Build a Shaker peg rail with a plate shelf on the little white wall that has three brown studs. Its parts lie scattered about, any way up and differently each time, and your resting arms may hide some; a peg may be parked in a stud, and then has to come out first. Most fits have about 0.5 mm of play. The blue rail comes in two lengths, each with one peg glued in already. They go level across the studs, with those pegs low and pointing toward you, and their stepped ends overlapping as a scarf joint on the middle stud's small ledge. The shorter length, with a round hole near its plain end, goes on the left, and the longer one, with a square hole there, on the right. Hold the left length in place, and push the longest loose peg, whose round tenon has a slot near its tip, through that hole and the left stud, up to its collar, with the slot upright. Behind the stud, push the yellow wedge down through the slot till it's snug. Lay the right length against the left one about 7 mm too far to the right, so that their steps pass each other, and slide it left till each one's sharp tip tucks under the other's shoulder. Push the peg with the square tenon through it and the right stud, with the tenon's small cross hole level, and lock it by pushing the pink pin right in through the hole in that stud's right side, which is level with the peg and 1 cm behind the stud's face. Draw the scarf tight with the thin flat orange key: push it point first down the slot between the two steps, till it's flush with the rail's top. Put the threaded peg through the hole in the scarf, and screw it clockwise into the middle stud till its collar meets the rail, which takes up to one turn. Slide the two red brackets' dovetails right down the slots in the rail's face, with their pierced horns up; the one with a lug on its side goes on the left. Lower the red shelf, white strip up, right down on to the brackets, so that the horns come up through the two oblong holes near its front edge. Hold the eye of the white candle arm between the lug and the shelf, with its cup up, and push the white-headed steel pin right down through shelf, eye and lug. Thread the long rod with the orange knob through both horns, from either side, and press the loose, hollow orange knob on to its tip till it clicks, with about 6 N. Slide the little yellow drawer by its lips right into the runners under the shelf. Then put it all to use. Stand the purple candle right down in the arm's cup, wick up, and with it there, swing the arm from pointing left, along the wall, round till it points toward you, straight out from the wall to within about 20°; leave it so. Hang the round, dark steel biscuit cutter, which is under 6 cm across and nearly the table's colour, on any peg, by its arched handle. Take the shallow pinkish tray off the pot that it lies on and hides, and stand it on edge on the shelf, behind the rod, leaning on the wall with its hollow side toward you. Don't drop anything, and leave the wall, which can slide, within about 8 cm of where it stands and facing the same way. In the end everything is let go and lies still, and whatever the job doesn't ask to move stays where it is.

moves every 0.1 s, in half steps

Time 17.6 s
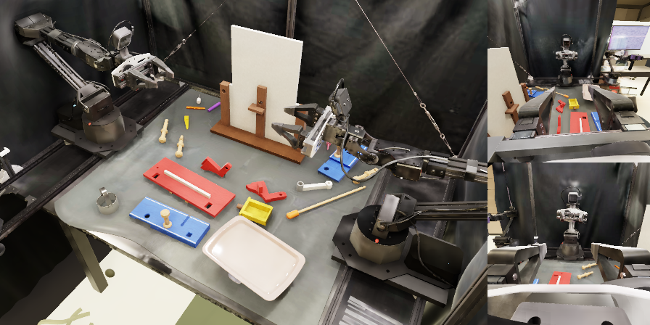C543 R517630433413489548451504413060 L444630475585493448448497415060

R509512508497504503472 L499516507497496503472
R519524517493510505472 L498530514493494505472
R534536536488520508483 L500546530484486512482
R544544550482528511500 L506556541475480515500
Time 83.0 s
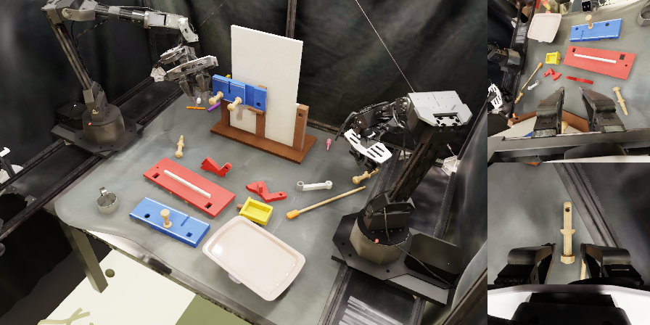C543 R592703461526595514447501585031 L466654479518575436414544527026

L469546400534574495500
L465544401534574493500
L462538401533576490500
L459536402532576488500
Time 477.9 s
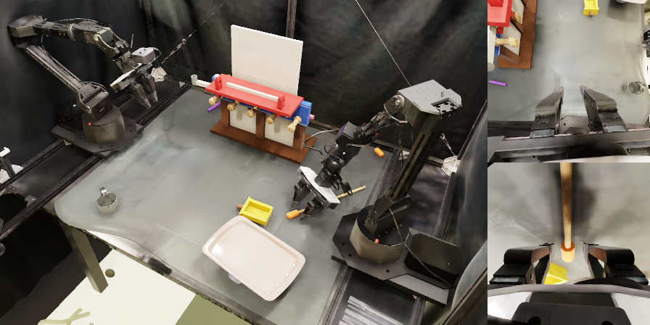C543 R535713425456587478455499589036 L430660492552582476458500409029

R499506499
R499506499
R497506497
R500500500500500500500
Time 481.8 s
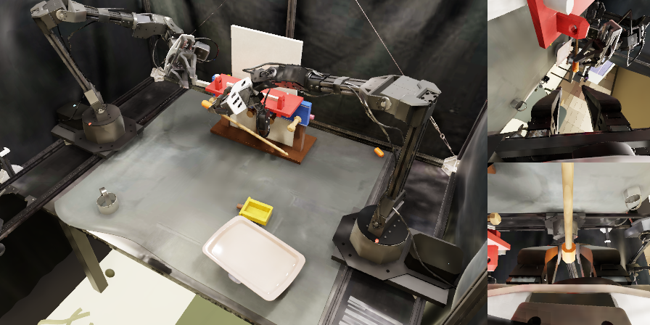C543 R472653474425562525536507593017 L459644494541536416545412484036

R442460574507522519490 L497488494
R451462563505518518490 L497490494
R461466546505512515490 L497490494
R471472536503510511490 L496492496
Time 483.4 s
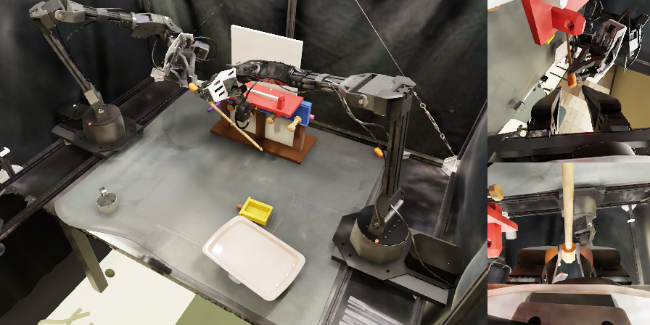C543 R463648486423553536547509588017 L459643494541535416544411485036

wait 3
L503502494
L505502491500498503500
L508504488
L509504487497498506500
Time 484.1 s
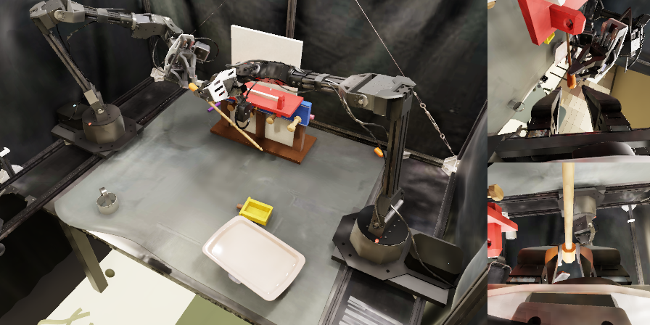C543 R463649486423553536547509588017 L459643492541535416544412485036

L509504487
L509506484
L508508488
L508510488
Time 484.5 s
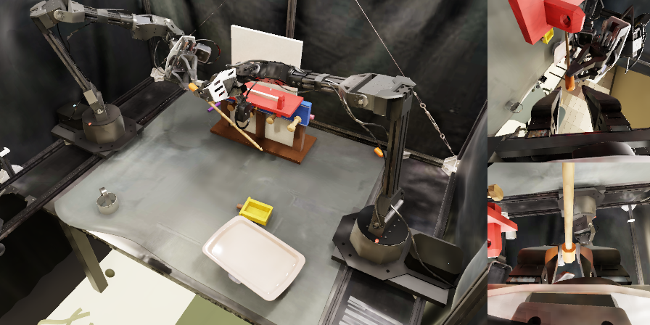C543 R463649486423553536547509588017 L460643490541535416544412485036

L508512488
L508512488
L507510493
L505510494
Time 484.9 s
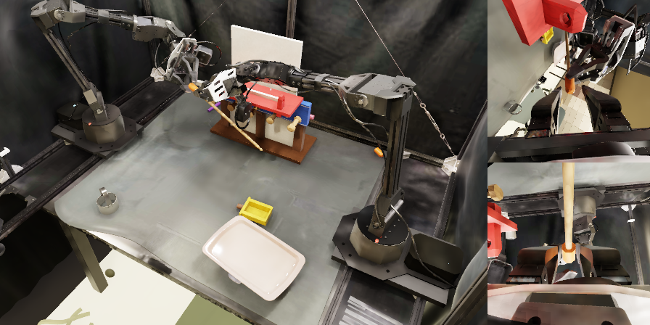C543 R463648486423553536547509588017 L461644488541535416544412485036

L504508496
L503508497
L503506497
L501508499
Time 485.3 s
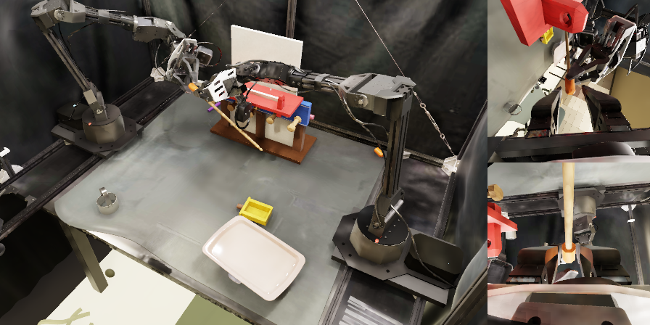C543 R463648486423553536547509588017 L462644488541535416545412485036

L501506499
L503506500
L500504500
L500504500
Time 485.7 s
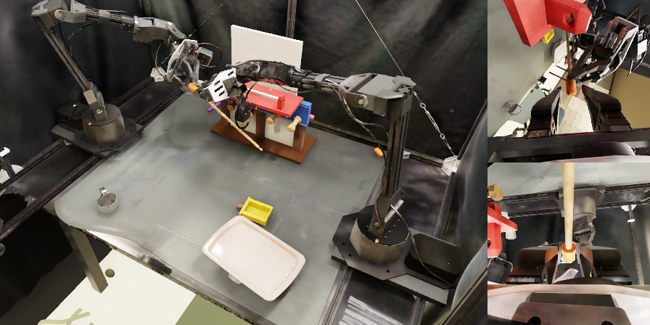C543 R463648486423553536547509588017 L462645487541535416546412486036

hold
hold
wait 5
L500500500501500499464
L500500500501500499464
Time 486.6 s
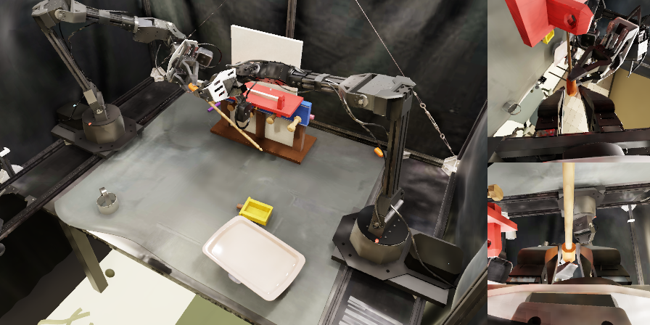C543 R463648486423553536547509588018 L462645487541535416546412486021

L500500500500500500477
L500500500500500500484
L500500500500500500484
L500500500500500500484
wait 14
R500500500500500500514
R501506499499500499512
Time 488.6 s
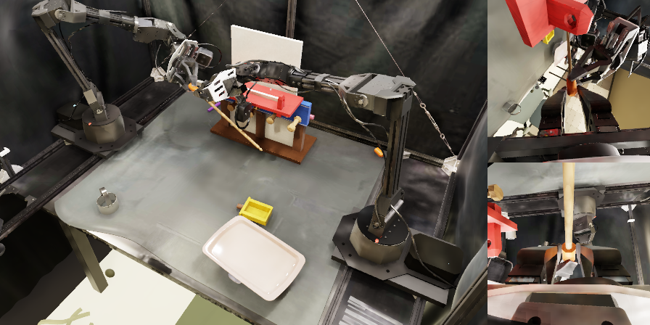C543 R463648486423553536547509588023 L462645487541535416546412486017

R501502499500500500510
hold
R508502497
R518504495497500497500
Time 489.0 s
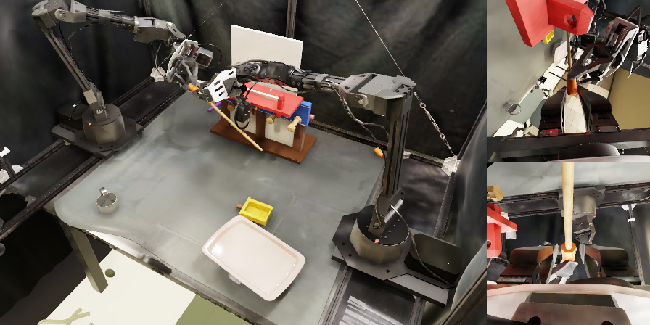C543 R463649486423553535547510588028 L462645487541535416546412486017

R532492488
R542480484
R546476488
R545476489
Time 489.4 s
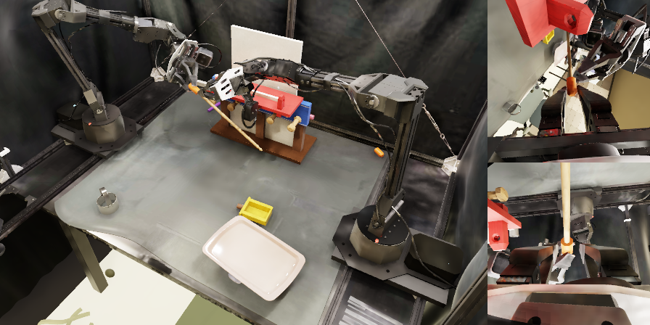C543 R468645483423553535546510588028 L462645487541535416546412486017

R536478490501500499500
R529484491
R521494495
R514500499
